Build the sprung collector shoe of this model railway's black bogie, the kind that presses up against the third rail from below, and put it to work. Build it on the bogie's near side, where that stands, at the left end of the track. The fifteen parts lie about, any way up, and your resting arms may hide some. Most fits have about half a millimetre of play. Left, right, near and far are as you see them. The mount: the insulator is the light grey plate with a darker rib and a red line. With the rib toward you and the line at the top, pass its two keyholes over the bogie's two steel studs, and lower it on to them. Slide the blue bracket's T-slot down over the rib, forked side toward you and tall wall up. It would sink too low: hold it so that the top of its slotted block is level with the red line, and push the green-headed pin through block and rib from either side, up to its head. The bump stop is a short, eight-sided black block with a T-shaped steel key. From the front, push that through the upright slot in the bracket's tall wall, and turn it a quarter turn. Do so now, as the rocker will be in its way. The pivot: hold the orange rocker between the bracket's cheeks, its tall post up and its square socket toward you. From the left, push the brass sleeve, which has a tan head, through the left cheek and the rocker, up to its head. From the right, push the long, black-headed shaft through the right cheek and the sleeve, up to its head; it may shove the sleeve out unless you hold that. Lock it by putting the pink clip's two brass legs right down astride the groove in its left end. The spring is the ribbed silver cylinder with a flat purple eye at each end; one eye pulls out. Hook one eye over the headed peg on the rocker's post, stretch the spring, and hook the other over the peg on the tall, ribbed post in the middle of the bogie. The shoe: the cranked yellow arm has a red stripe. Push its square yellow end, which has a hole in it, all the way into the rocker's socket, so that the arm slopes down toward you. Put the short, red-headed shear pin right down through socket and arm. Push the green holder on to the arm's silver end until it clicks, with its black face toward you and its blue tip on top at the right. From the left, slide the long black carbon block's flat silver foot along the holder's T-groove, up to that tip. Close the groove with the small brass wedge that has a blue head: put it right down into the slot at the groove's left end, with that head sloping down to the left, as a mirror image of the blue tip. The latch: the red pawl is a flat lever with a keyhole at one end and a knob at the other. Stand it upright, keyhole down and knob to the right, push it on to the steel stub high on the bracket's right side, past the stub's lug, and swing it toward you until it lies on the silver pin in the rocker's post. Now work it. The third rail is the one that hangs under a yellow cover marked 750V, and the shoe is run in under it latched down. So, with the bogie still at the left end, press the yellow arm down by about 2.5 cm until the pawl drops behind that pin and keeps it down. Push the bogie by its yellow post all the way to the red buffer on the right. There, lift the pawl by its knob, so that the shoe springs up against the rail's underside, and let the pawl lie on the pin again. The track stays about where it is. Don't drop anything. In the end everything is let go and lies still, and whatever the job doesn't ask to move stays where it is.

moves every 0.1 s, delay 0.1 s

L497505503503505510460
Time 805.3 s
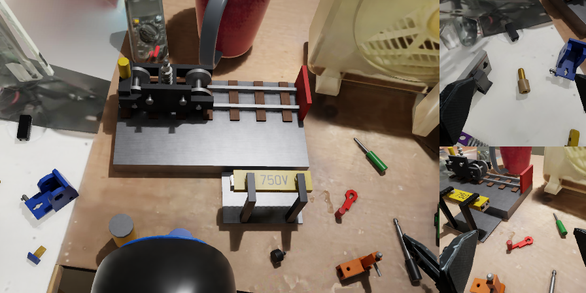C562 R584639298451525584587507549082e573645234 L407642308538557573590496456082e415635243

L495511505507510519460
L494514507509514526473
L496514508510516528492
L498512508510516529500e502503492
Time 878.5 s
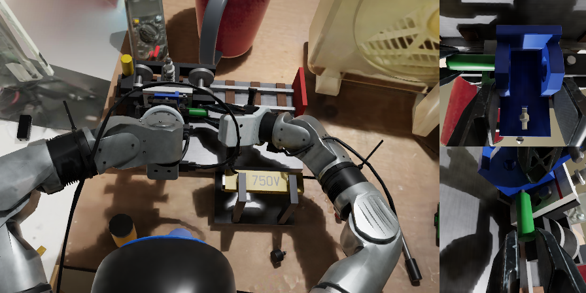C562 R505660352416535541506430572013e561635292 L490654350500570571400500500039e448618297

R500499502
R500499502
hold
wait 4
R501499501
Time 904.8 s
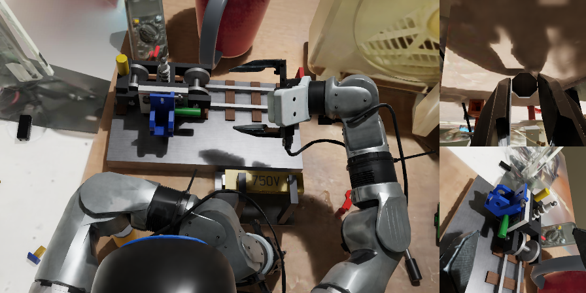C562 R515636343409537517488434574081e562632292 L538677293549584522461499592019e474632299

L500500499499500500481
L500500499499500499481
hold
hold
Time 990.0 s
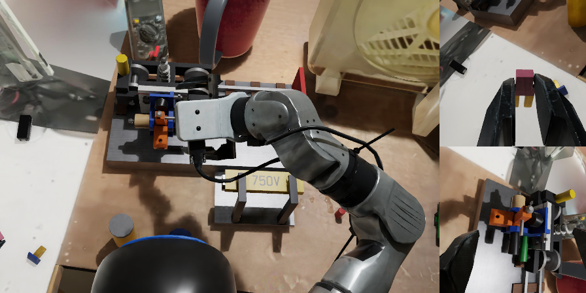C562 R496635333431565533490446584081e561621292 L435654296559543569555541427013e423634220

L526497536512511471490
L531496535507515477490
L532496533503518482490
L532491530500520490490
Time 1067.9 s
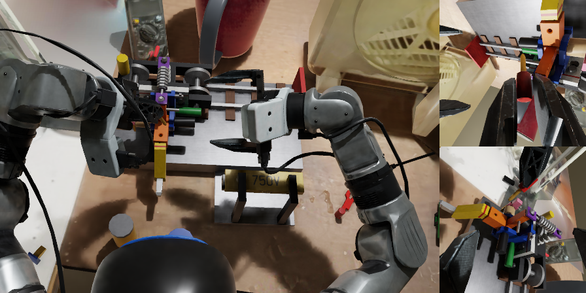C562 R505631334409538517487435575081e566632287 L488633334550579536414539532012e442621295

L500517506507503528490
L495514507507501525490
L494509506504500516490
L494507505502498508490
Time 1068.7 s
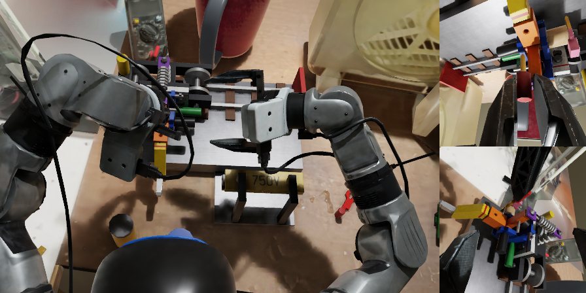C562 R505631334409538517487435575081e566632287 L489637335522587545408503539012e448614296

L498503502
L498504502
L498504502
L498503502
L498503502
L498503502
L499504501
L499504501
L498504502
L498503502
L498503502
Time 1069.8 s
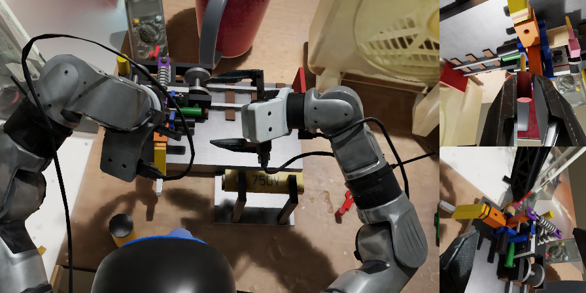C562 R505631334409538517487435575081e566632287 L489637335522587545408503539012e448614296

L498503502
L498503502
L498503502
L498504502
L498503502
L498503502
L498503502
L498504502
L498503502
L499503501
L499503501
L498508501498499501490
L498512502497499501490
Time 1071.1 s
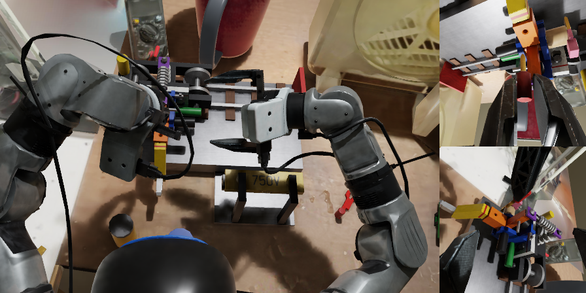C562 R505631334409538517487435575081e566632287 L489637335521587544408503539012e448615296

L498515502496499502490
L498516502496499502490
L497513502497499502490e498496498
L498511501e496493496
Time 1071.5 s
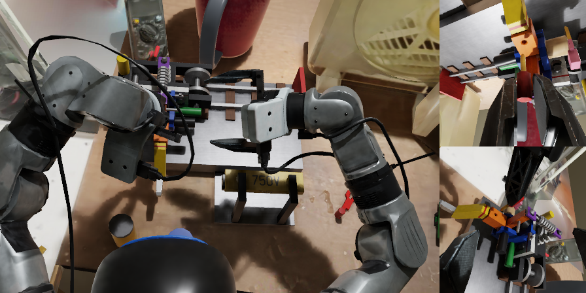C562 R505631334409538517487435575081e566632287 L489641335520589541408503539012e448616297

L497509501
L499510501
L500506501
L499504501
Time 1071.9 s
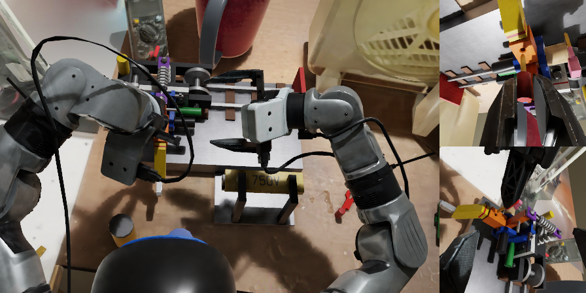C562 R505631334409538517487435575081e566632287 L488643335519589541408502539012e447614296

L499503501
L499503501
L499503501
L499503501
L499503501
L499503501
L498503501
L498503502
L498503502
L499503501
L499503501
L499506501
L499508501
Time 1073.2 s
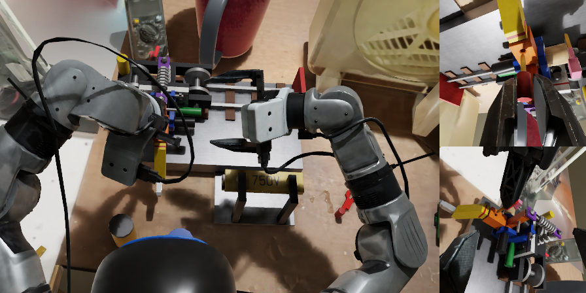C562 R505631334409538517487435575081e566632287 L488644335519589541408502539012e447615296

L500509501
L500507501
L500508501e496496497
L499509501e496495497
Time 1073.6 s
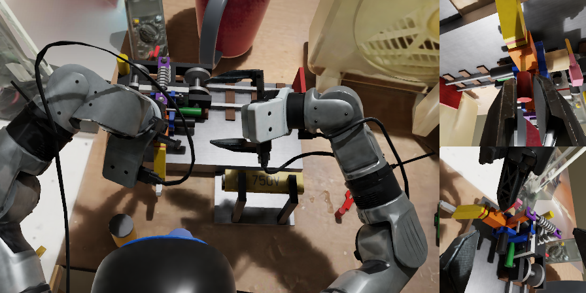C562 R505631334409538517487435575081e566632287 L488646335519589541408502538012e447616296

L499508500
L499507500
L500504500
L500504500
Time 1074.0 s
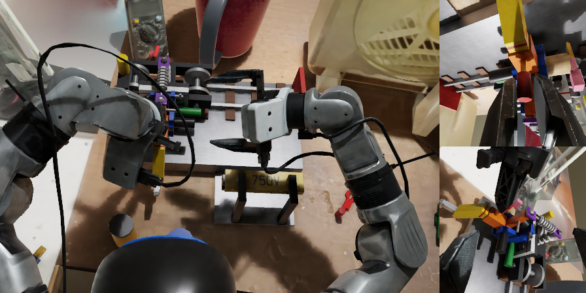C562 R505631334409538517487435575081e566632287 L488647336519589541407502538012e446614295

L500503500
L500503500
L499503500
L500503500
L500503500
L499503500
L499503500
L500503500
L500503500
L500505500
L500508500
L500509500
L500509500498499500490
L500508500
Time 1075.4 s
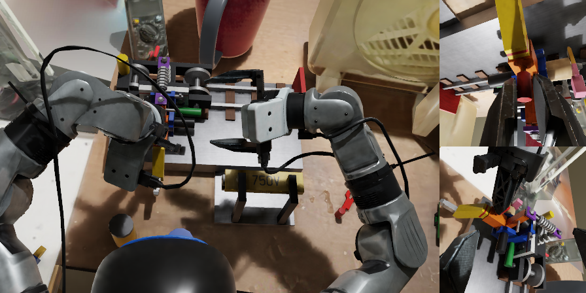C562 R505631334409538517487435575081e566632287 L488649335518590541407502538012e445615295

L500509500
L500507500
L500504500
L500504500
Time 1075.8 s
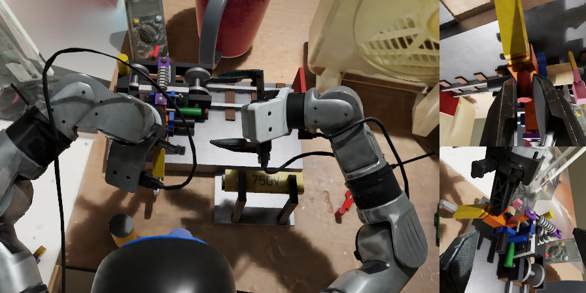C562 R505631334409538517487435575081e566632287 L488650336518590540407502537012e445616295

L500504500
L500504499
L500504499
L500504499
L500504500
L500504500
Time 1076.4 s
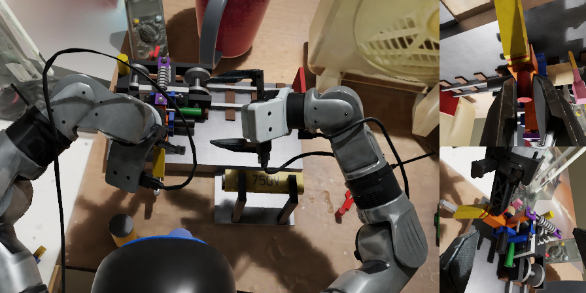C562 R505631334409538517487435575081e566632287 L488650336518590541407502537012e445616295

L500504500
L500504499
L500504499
L500504499
L500504500
L499503500
L499503500499500500514
L500503500499500500511
L499503500499500500508
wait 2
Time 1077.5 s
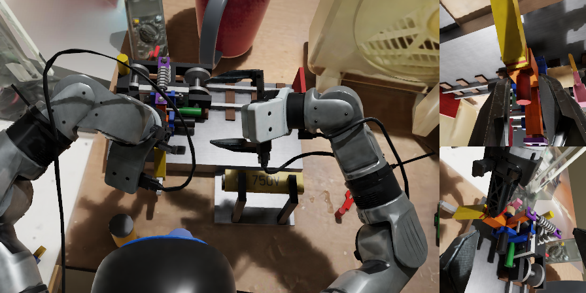C562 R505631334409538517487435575081e566632287 L488651335518590539407502538021e445616296

hold
hold
hold
hold
hold
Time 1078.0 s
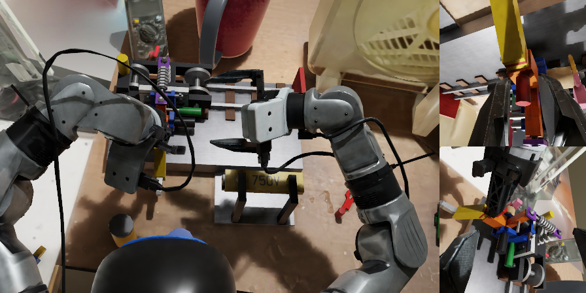C562 R505631334409538517487435575081e566632287 L488651335518590539407502538021e445616296

hold
hold
R512497500496506508468 L499493498
R523493501491513517468 L498487495
R532489500487517523481 L496477489500500500540
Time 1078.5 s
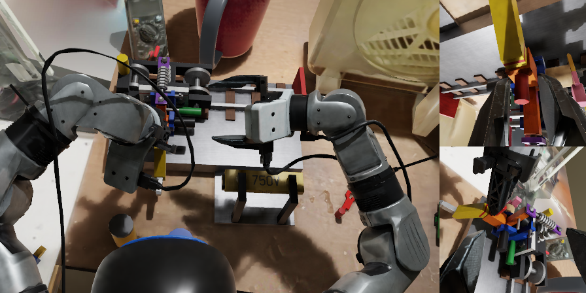C562 R508632334408534521494437577061e568633285 L488650335518590540407502537021e445616295

R532484499487518524500 L495472486499500500540
R536487499486520522500 L494486483492498493540
R537490499485520520500 L492504482485496485528e482499489
R539495498483520517500 L490512483481493480515e476508489
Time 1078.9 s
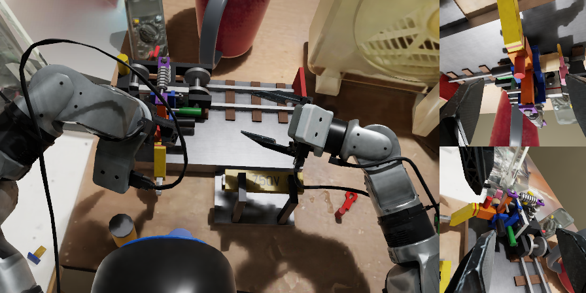C562 R521631334410517539529455585051e575633272 L485643331522590537407508535071e442612292

R541499498481519516500 L492512482480493478505
R543506496479519513500 L494510483480492477500
R544509495479519512500 L493506485481491476500
R545513493478519510500 L493504488482491476500
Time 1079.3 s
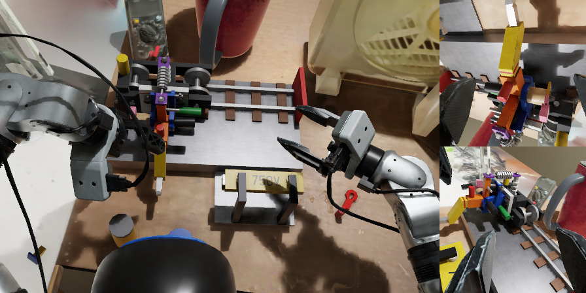C562 R537636333420516557556485582051e579628260 L480647326541589519409538518081e433616288

R545512492479519509500 L492503491482490476500
R545514491480520507500 L492502493482489477500
R546517490480521505500 L491502494482488477500
R548522487479523502500 L490504495481487477500
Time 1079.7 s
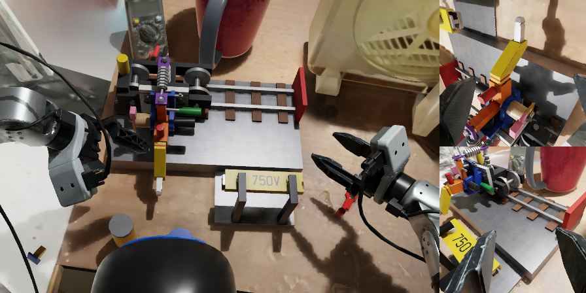C562 R553644329433527569574513566051e579625251 L476650323562578508422562494081e428621284

R548524485478524500500 L489505495481487478500
R549525483478524497500 L489504492481486478500
R549525482478524494500 L488503490481486479500
R553525479478524491500 L487501486481485479500
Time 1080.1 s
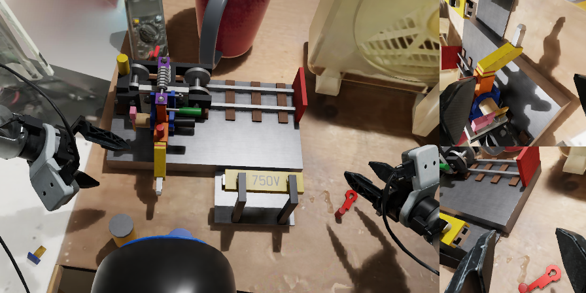C562 R570653323455548575589526537051e579623245 L470653321578562505443574465081e424626280

R555524477479524490500 L488499484481484479500
R559521475479524488500 L487497480481484481500
R561519473478524487500 L489496478481484483500e487500467
R565516469478524486500e500493508 L492496480484487486500
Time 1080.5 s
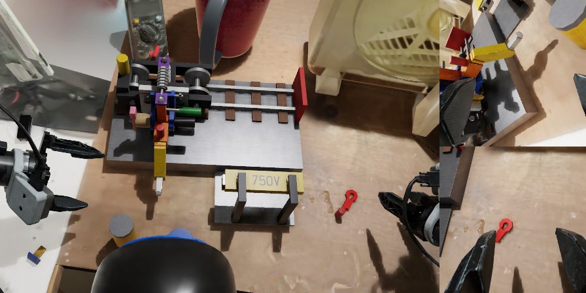C562 R588661315482570569598521505051e578620244 L464655315588546510469573439081e419627271

R567514465479524487500e500494511 L496493484487490489500
R558510465482520488500 L501490493494495493500
R549509466483517490500 L501495496497498496500
R529506477490510494500 L502500499
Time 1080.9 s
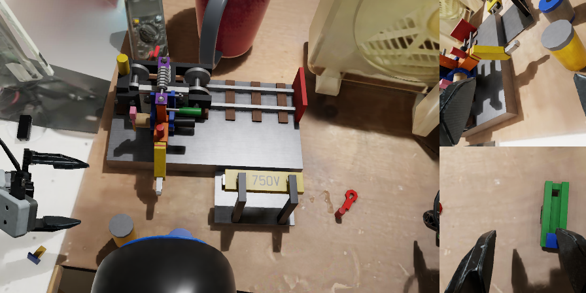C562 R607664306508584554597505478051e578618247 L461653310591539514483566427081e416626263

R516503487494505497500
R507504490496502499500
R507504491497502499500
R505504492497502499500
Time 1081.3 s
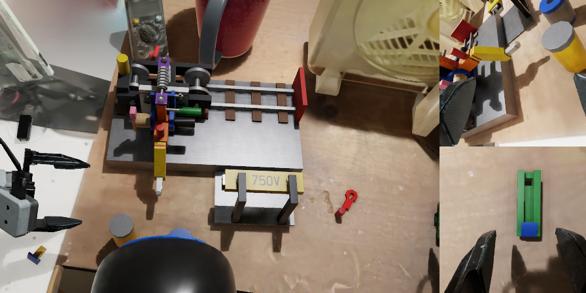C562 R611664303513586550596501473051e578617249 L462653310591538514483566427081e416626263

R505504493497502499500
R505504492497502499500
R504504493497502499500
R504503494
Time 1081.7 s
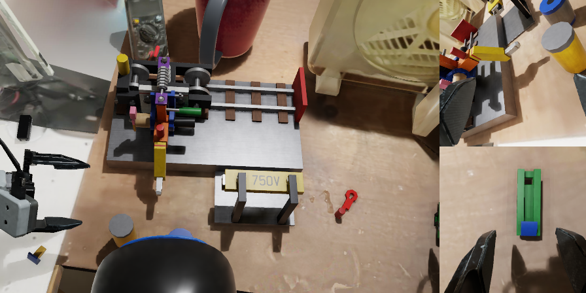C562 R611664303513586549596501473051e578617249 L462653310592538514484566426081e416626263

R504504493
R504503494
R504503494
R504503494
R504503494
R504503494
R504503494
R504503494
R504503494
R504503495
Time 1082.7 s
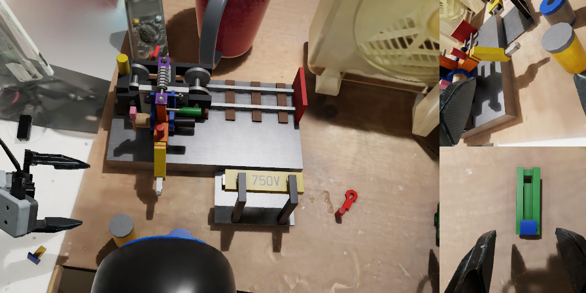C562 R612664303513586549596501472051e578617249 L462653310592538514484566426081e416626263

R503502496
R502501497
R501501498
hold
